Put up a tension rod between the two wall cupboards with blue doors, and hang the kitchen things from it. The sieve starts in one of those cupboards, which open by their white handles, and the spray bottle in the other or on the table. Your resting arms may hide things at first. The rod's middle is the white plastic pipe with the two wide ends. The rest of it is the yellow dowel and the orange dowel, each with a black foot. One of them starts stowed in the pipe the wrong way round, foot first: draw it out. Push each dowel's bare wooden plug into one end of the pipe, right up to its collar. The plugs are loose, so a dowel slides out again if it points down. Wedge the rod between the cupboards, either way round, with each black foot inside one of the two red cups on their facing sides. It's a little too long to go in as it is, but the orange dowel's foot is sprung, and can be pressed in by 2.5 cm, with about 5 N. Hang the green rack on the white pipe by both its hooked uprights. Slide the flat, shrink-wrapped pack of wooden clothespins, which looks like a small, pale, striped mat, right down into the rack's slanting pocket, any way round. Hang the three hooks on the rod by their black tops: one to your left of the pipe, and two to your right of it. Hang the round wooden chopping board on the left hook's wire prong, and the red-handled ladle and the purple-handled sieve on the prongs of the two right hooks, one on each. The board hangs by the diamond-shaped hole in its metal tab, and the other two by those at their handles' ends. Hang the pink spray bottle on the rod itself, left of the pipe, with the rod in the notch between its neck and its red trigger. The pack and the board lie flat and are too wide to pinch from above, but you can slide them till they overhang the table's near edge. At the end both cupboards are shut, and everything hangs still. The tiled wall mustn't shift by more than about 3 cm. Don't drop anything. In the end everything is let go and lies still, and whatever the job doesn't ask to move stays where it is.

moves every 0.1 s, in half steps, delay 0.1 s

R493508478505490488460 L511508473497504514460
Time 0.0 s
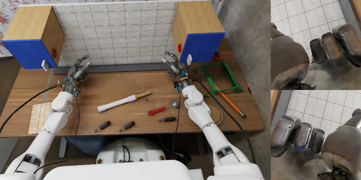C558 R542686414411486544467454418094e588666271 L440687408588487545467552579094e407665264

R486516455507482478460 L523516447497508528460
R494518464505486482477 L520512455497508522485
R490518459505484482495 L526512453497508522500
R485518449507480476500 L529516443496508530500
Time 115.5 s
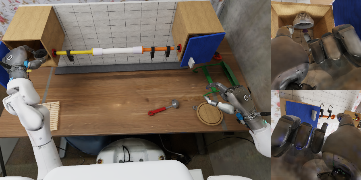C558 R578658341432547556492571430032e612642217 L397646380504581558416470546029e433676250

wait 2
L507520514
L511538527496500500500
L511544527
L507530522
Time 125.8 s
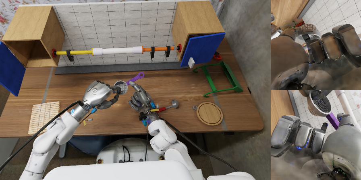C558 R497667359427462557503415447032e577670223 L484674348543576548516441579000e407665222

R488494507
R494496506
R498498502
R500498500500500500466
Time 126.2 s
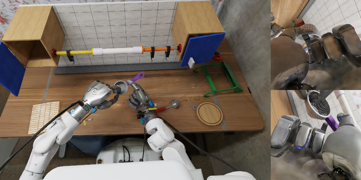C558 R495667360428461557503415447032e575671224 L484674348543576548516441579000e407665222

R500500500500500500466
R500500500500500500493
R500498500502500500493
R500498500502500500493
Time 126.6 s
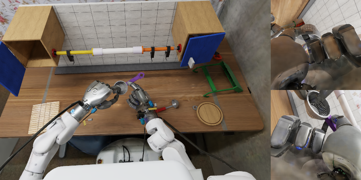C558 R495667360428461557503415447009e575671225 L484674349543576548516441579000e407665222

R500500500
hold
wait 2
L500500500500500500527
L500500500500500500527
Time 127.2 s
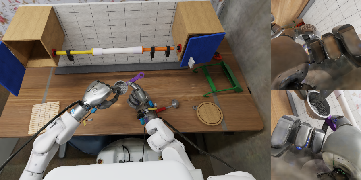C558 R495666360428461557503415447009e575671224 L484674349544576548516441579008e407665222

L500500500500500500518
hold
hold
hold
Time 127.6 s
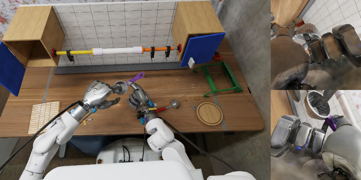C558 R495667360428461557503415447009e575671224 L484674349544576548516441579025e407665221

hold
L487480487
L475460473
L468450468
L468450468
L479470481
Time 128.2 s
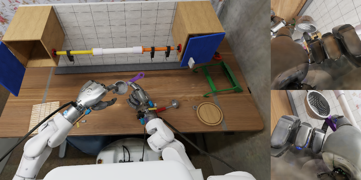C558 R495667360428461557503415447009e575671224 L480666343544576548516441579025e404662217

L490490493
L496502500
hold
hold
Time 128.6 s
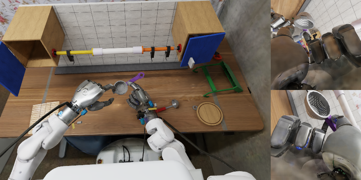C558 R495667360428461557503415447009e576671224 L479663342544576548516441579025e403660215

R515504483506498492493 L472514503500500498500
R530506463513494485493 L444526503502498496500
R538514454515492483493 L425538508500496496500
R540514458517490483493 L424534504498498494500
R540516462515492481493 L422526502500498494500
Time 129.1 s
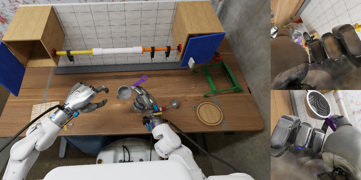C558 R501667352421463548499422437009e585665219 L468667342547573549514439578025e401658213

R540518466515492481493 L420524502500496494500
R537518474515492483493 L420518498500494492500
R539520482515492481493 L418512494500494492500
R539518486517492481493 L420510492503496490500
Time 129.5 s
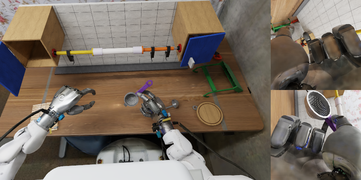C558 R507669347414467540494430429009e593660216 L455670341550570551509437577025e398655212

R538516494517492481493 L420504490503496490500
R538518502515492481493 L421500488503494490500
R540516504517494481493 L421496486503494490500
R540514510517494481493 L423492484503494490500
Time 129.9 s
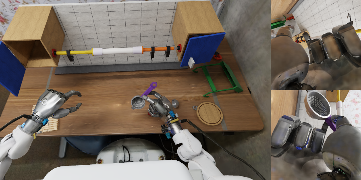C558 R513671345408474530490441420009e600656217 L440669339554564554503435576025e396653211

R537516514515492483493 L425488484505492490500
R537512516517492481493 L425486482505492490500
R537510522519492481493 L427484480505492488500e488484491
R537510526517492483493 L427480478505492488500
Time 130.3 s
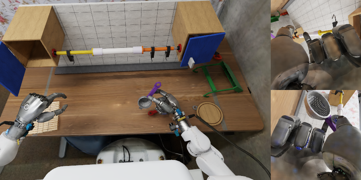C558 R520673347403484520489454412009e604654222 L424665334557557559493432573025e394651210

R539510530517494481493 L429480476505494490500
R536510534519494481493 L431478476507492490500
R536508538519492483493 L431476476507492488500
R536510542517492483493 L431476474505492488500
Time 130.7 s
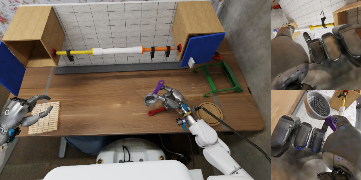C558 R526676352401494512490466406009e606654229 L411660329559549564485429569025e392648209

R539510554519492479493 L455488486502494494500e484480495
R543510566523492477493 L482498495e486482497
R533504556517494483493 L500506500
R529504560515494487493 L502506500
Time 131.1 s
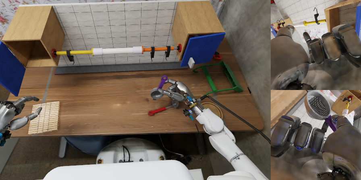C558 R532677360400506507492479403009e606656239 L406658327559547566481429567025e391646208

R527506565517492485493
R530504576517494485493
R519500553511498491493
R514500543508498494493
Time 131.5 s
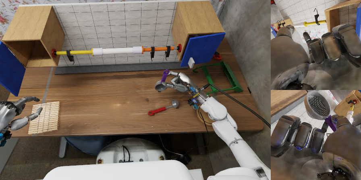C558 R537679373401516502496491401009e604658254 L406658328559547566481429568025e391645208

R512504537508496492493
R514500541508498492493
R512498535506500494493 Le494492500
R509500528504500496493 Le492492500
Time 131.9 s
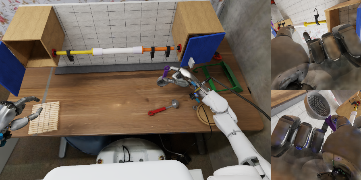C558 R539680378402521501498495400009e603659261 L406658328559547566481429568025e390645208

R507500522504498498493
R507498520
R507500518504500498493
R505500518504500496493
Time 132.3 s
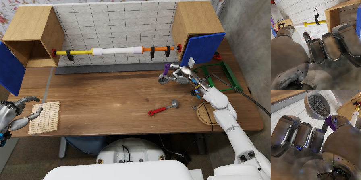C558 R541680382403523500500498400009e601659266 L406658328559547566481429568025e390645208

R505500518
R503498512
R502498506
hold
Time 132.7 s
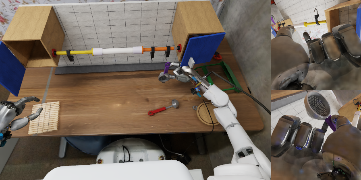C558 R541680384403525500500499400009e600659269 L406658327559547566481429568025e390644208

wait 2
R501500516498502498493
R500500530496506498493
R500498532
R497496524
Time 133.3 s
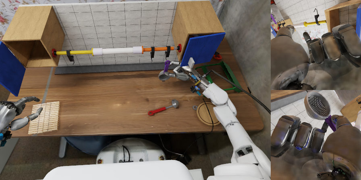C558 R541680388403525502497498400009e599658271 L406658328559547566481429568025e390644208

R497500522
R499500520
R499502520
R499506520
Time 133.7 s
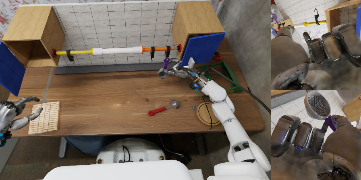C558 R541680392403525502497498400009e598658274 L406658328559547566481429568025e390644208

R499504512
R500506508
R500510508
R499512510
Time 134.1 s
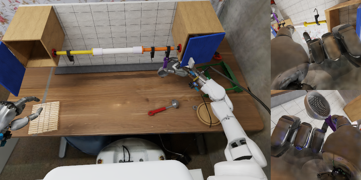C558 R541682394403525502497498400009e596658277 L406658328559547566481429568025e390644208

R500510504490500499493
R500510498482500499493
R500506494488500497493
R500502496
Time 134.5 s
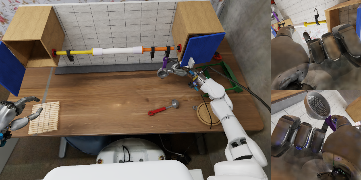C558 R540684394403526500497490401009e596658277 L406658328559547566481429568025e390644208

hold
hold
hold
hold
hold
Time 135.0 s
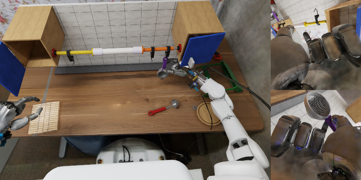C558 R540684394404526500497490401009e597658276 L406658328559547566481429568025e390644207

hold
hold
R502500500500500500527 L476482495496498502512
R500500500500500500527 L452464492492498504512
R500500500500500500519 L440456489490496507506
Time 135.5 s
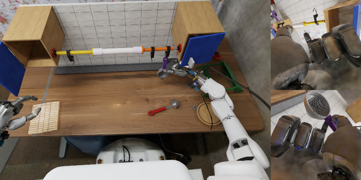C558 R541684394404526500497490401029e597658276 L402654327558549565481431569035e388641207

L460478492494496506500
R512498499 L460480490494496506500
R524494499 L448470489490496505500e472440493
R532494500 L436456489490496505500e466428494
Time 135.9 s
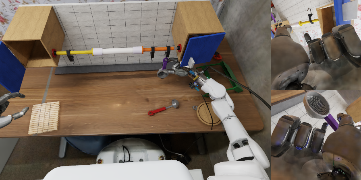C558 R542683394403526500497490401031e598658276 L394649325555553564481433572036e384633205

R520496501 L460480492492498506500
R530492502 L458482494490496505500
R546486500 L446472493488496505500
R560484503 L432460494488494507500
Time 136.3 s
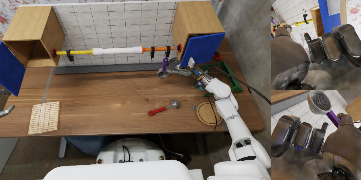C558 R549682394403526500497489401031e599656276 L384641324552560561481438576036e379622205

R538490504 L456478496492496506500
R527500481502508500505 L456484502488496503500
R528508459502514500505 L444480505480496503500
R533518444500516498500 L427472508478494507500
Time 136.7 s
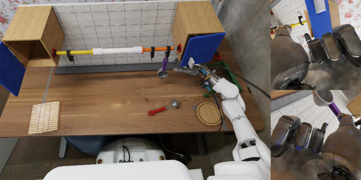C558 R556680393404526505493491401034e602655273 L376637324550565557480444581036e376613207

R523524433500520498500 L431482510476494507500
R514526425500524498500 L437488517474494507500
R506528420498522498500 L445494517474496507500
R506522420498526500500 L455502522470498504500
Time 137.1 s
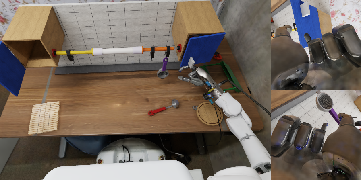C558 R561683381406527521477493403035e608654253 L363633328546575547479458588036e371601214

R510514420500532500500 L462512530464498502500
R503510442500518500500 L479512519478498501500
R502502452498520500500 L499522528478502501500
R512490457502532498500 L512534545468504498500
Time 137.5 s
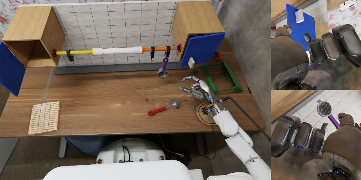C558 R563685369411528537460494409035e610651233 L358634333546583531479476595036e369595224

R502494460500520500500 L514522535478504499500e498512536
R502496470500516502500 L516518531484504499500e499518528
R509486478502522500500 L526520543482504497500
R504486470500524500500 L541528556480508495500
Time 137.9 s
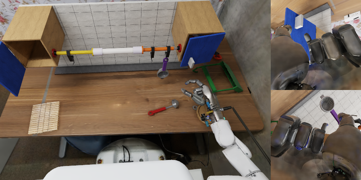C558 R565683363420528554443496418035e608649221 L364641342548587513483495598036e369596233

R499492478500514500500 L520514533488504497500
R501482480500518500500 L500506508
R511472479502532500500 L490500497
R505458476504536502500 L494500498
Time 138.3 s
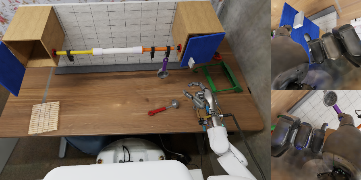C558 R566680360429528564432497426035e605648214 L367643346550586507485500599036e369597239

R501456480502536502500 L494500498
R498446492502536500500 L494500498
R498436500502536500500 L496500498
R497428514504532502500
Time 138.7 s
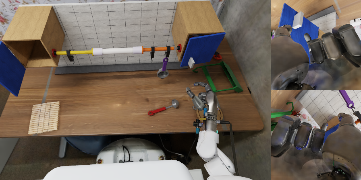C558 R569671357449529581415499447035e597651207 L366643346550586508484500599036e369597239

R495426522504528502500
R493436522504522502500
R491446522504516502500
R495458520504512502500e446542529
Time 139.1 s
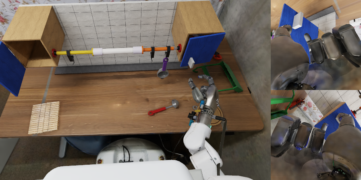C558 R569659360466528590406500465035e589660211 L366643346550587508484500599036e369597239

R495464516504510502500e443538523
R495476512500510504500
R495480512500506502500
R495478510502504502500
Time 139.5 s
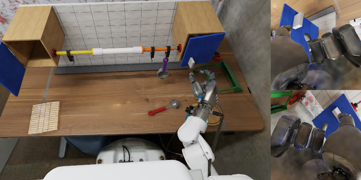C558 R569653363473527593404500472035e580667217 L366643346550587508484500599036e369597239

R498482508502506500500e467516514
R498482508502506500500e461518514
R494488508
R496490508500504502500
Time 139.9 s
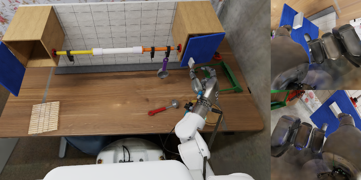C558 R569650365477526594403501476035e576669220 L366643346550587508484500599036e369597239

R498492506
R496496504 Le500510496
Le500510496
hold
